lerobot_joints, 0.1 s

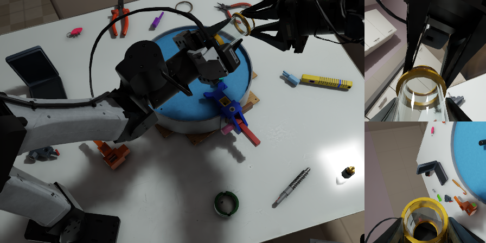R joints 19 91 77 -23 -50 67, 360 -39 288, 24 89 -39, -21 -34 -92, 39. L joints -40 86 38 54 5 44, 338 1 278, 71 -70 10, -45 -56 -70, 40. Camera -88 -1 737, 46 12 -88, 13 -99 -7
{"right_j1.pos": 19.2, "right_j2.pos": 91.1, "right_j3.pos": 77.5, "right_j4.pos": -22.7, "right_j5.pos": -49.7, "right_j6.pos": 66.9, "right_grip.pos": 40, "left_j1.pos": -39.8, "left_j2.pos": 86.4, "left_j3.pos": 37.9, "left_j4.pos": 54.5, "left_j5.pos": 5.0, "left_j6.pos": 44.1, "left_grip.pos": 40}

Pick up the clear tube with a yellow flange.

{"right_j1.pos": 19.1, "right_j2.pos": 91.3, "right_j3.pos": 77.7, "right_j4.pos": -22.9, "right_j5.pos": -49.8, "right_j6.pos": 66.8, "right_grip.pos": 28, "left_j1.pos": -40.0, "left_j2.pos": 86.2, "left_j3.pos": 37.8, "left_j4.pos": 54.3, "left_j5.pos": 5.2, "left_j6.pos": 44.5, "left_grip.pos": 27}
